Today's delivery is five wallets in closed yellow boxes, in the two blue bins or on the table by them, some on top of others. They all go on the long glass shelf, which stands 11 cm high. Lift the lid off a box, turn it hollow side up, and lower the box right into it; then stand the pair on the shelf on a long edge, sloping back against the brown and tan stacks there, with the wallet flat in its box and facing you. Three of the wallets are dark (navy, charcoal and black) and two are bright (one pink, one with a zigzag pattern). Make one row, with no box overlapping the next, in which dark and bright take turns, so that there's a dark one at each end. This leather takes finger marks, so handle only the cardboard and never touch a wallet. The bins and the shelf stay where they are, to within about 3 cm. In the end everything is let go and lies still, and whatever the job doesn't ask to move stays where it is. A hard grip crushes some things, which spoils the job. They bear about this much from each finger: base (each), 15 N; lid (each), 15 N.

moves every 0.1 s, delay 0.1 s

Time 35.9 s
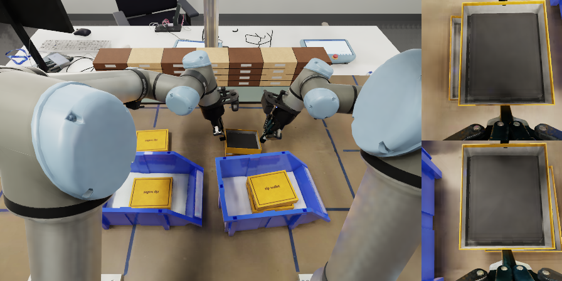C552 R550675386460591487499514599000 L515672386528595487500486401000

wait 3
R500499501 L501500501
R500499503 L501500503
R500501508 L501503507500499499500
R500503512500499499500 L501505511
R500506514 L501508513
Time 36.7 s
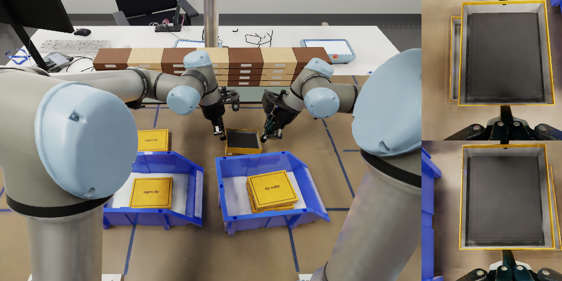C552 R550675387460591487499514599000 L515673387528595487500486401000

R500509515 L501510515
R499511512 L501512512
R499512509 L501513509
R499511506 L501511506
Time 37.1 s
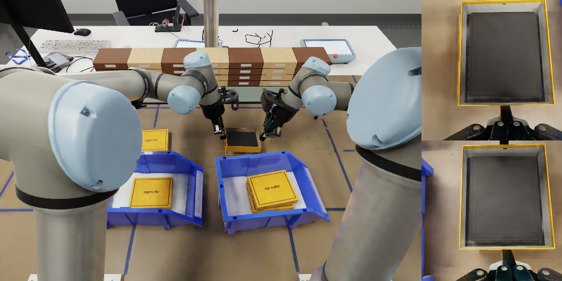C552 R550677391461591486498514599000 L515675390528595487501486401000

R500509503 L501509504
R501506503 L503506504
R502504504 L504504504
R503502504 L505502505500499499500
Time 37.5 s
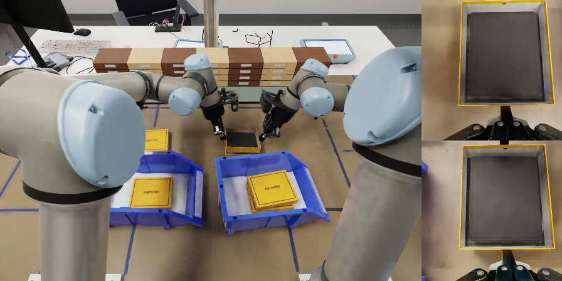C552 R550679391461591486498514599000 L515677391528595487501486401000

R504501505500500499500 L506502505
R504501504500500497500 L506503504500500497500
R504501504500500496500 L505505503500500495500
R503502502501500495500 L504508502501500494500
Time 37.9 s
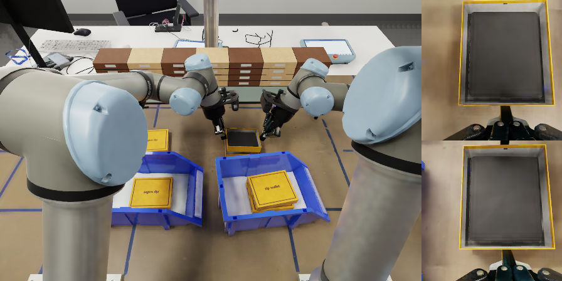C552 R551680393462592486499514599000 L516678392529595487502486401000

R501502502503500494500 L502510502503500493500
R500504501506500495500 L502511501505500494500
R500506500508500496500 L501512500508500496500
R500507499510500498500 L501511500510500497500
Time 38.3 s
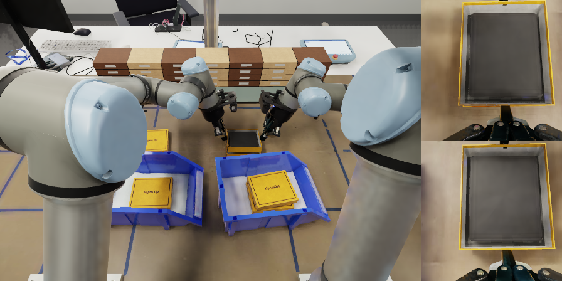C552 R552681393466594489499512599000 L517681392534593489501488401000

R499508499511500499500 L501510500511500499500
R499507499510500500500 L501506500510500499500
R499505499508500500500 L501505500508500500500
R501503499505500500500 L499502500506500500500
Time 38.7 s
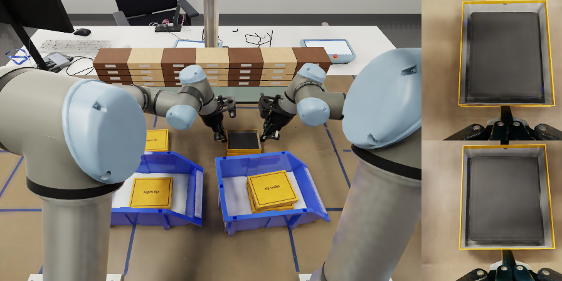C552 R552683393468595497499503600000 L517683392535594497501496400000

R503501500503500500500 L498501499504500500500
R506500500 L495500499501500500500
R509500500499500500500 L492500499499500500500
R508503499492500500500 L492502499492500500500
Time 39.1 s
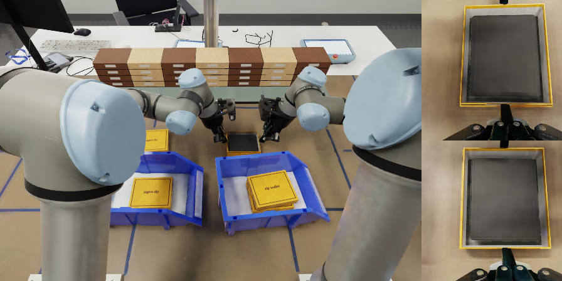C552 R552683393468595499499501600000 L517684392535594499501499400000

R506506498486500501500 L493504498486500500500
R504509499479500501500 L496507499479500500500
R503512499475500501500 L497511498475500501500
R502511499477500501500 L498510499476500501500
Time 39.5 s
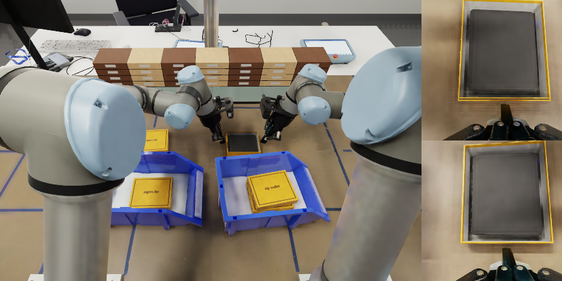C552 R554685393467593487499514599000 L515685392535593488501486401000

R501510499480500500500 L499509499480500501500
R501507499486500500500 L499506499486500500500
R500504499491500500500 L499503500491500500500
R500502499495500500500 L499502500495500500500
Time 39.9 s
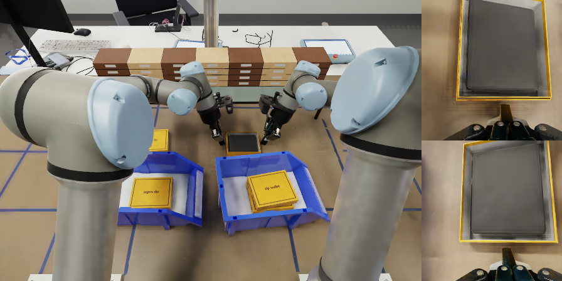C552 R554687393466590473499529596000 L515687392534590473501471404000

hold
hold
hold
hold
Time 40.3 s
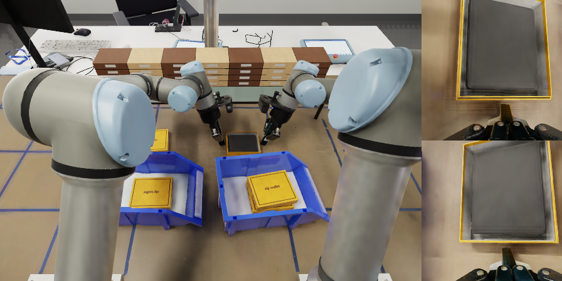C552 R554687393466589471499531595000 L515687392534589471501469405000

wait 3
R499500500 L501500499
R498500499 L502500499
R496500499 L504500498
R494500498 L505499498
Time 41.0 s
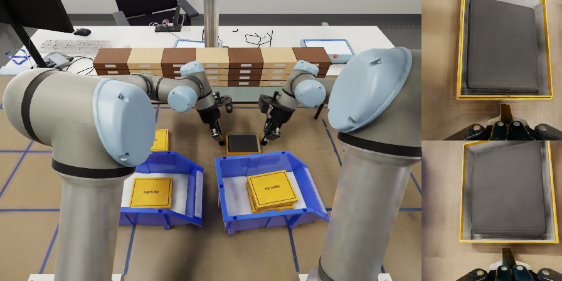C552 R554687393466590471499531595000 L515688392534589471501469405000

R495500498 L505499499
R495500499 L504499499
R497500499 L503499500
R498499499 L502499500
